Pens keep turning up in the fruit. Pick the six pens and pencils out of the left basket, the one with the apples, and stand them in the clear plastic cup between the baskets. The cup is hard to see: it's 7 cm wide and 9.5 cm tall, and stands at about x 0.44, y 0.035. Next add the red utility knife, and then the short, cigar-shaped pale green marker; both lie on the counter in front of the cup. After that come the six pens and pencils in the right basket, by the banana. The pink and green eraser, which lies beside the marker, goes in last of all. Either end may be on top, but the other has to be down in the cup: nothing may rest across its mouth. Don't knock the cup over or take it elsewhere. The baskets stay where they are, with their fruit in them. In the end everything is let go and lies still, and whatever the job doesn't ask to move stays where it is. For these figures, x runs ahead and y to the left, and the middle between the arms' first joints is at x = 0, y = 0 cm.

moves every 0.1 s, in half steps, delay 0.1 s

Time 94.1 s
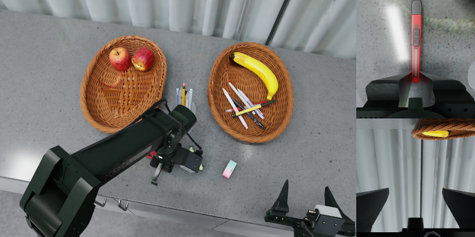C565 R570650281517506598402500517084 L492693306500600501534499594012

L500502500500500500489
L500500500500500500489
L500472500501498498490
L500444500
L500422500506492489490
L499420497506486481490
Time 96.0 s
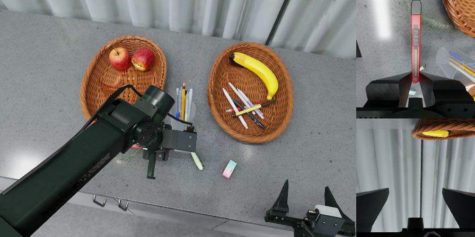C565 R570650281517506598402500517084 L492667308527595515507482598012

L510458522513474466490
L510456522513474466490
L510456522513472464490
L507454523513472464490
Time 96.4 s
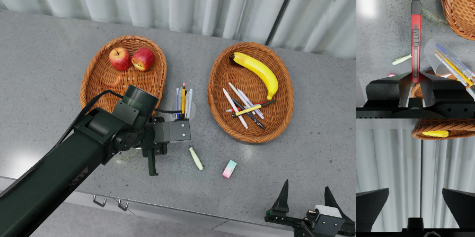C565 R570650281517506598402500517084 L494660311542586528486476596012

L509454526513472464490
L509452526513472464490
L509452524513472464490
L507450523513472464490
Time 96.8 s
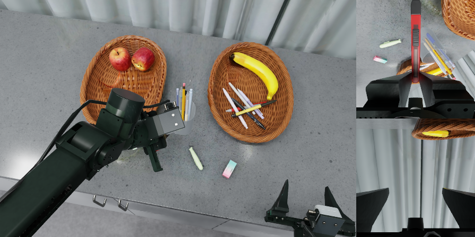C565 R570650281517506598402500517084 L495652315554572544462474589012

L507450525513472464490
L504450526513472464490
L504450528515470465490
L503450530515468465490
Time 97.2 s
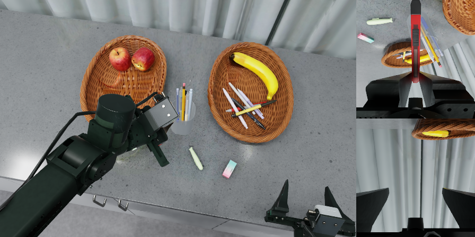C565 R570650281517506598402500517084 L496645318559559555446478581012

L503448530515468465490
L504450533515468465490
L505450537515468465490
L504456539516468463490
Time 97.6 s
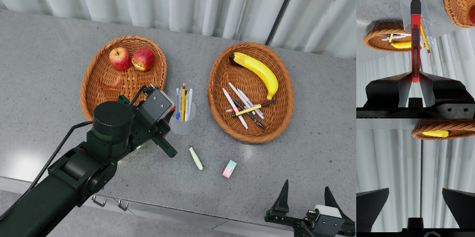C565 R570650281517506598402500517084 L497638323558543569429486568012

L504460541516468463490
L505466544516470463490
L506468546518468464490
L509488557513474471490
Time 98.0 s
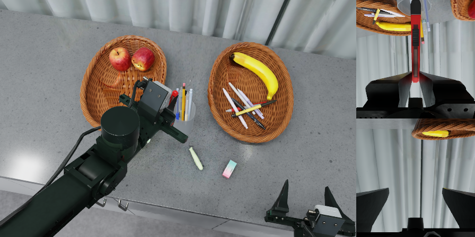C565 R570650281517506598402500517084 L499634330552526581416497554012

L512502569511480478490
L505500550509488486490
L497508529509492490490
L497528518508494494490
